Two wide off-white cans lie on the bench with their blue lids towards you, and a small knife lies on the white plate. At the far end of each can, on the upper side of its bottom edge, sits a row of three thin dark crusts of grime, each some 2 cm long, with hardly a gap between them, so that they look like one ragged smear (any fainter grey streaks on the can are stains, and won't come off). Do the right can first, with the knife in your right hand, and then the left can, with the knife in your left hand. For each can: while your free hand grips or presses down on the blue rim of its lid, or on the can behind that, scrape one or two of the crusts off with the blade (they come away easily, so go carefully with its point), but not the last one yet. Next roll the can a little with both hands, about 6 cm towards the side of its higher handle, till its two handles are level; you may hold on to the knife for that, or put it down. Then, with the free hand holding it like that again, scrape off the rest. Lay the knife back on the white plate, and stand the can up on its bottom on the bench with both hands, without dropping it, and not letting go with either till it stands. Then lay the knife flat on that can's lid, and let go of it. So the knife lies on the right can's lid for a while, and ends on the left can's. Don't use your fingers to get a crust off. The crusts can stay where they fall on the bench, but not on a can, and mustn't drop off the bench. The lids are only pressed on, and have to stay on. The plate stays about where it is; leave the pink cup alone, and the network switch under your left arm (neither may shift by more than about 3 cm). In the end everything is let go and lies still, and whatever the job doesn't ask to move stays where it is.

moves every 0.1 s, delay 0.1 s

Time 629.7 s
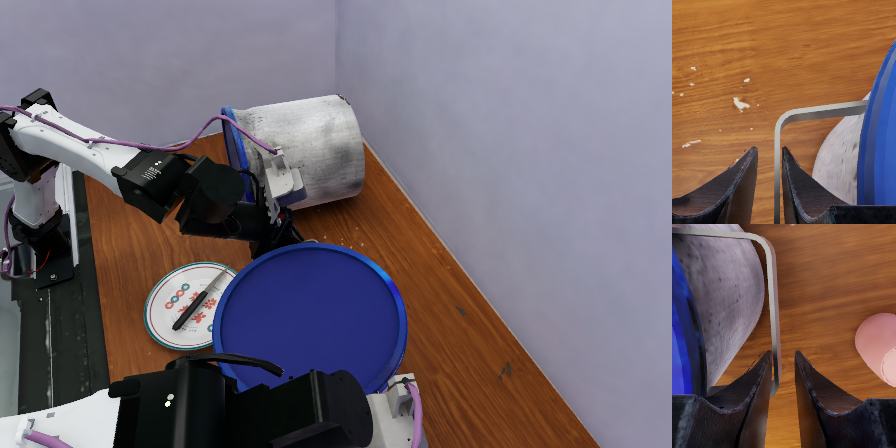C549 R496640285555581521523509403013 L487644367587543524526501404013

R467476489496485489500 L451439483500515491500
R465486492496483491500 L446455484499517497500
R464491495496482492500 L446474480499521503500
R463497498497481493500 L445495477499524509500
R462499499497481494500 L445507475499526513500
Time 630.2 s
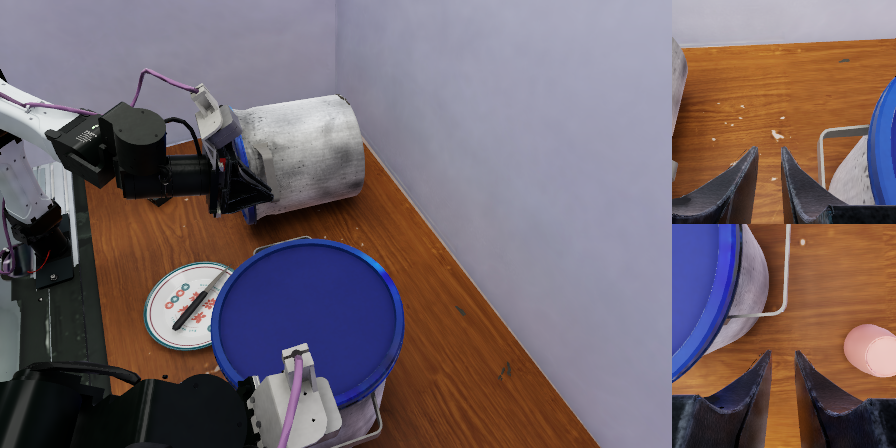C549 R485625283567567532537506407013 L473621376592524532533500406013

R464501502498481494500 L444510475499526514500
R465503505498481494500 L443508475498526513500
R467508508498484495527 L442508476498527514500
R469512511498487496527 L441510477499527515500
R471517514498491497521 L443512478499527515527
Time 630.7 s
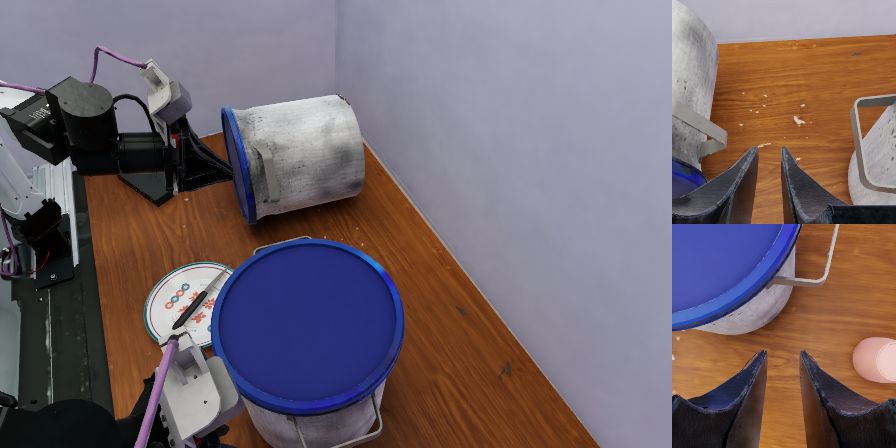C549 R472620286570555546553504415029 L458616382592522531532499405013

R474520517498493497500 L444516479500527516527
R475524524499494498500 L447520481500526516520
R478526525499497499500 L450521484500525516500
R481528525499500500500 L456524488500523516500
R484528524499502500500 L461526491500522516500
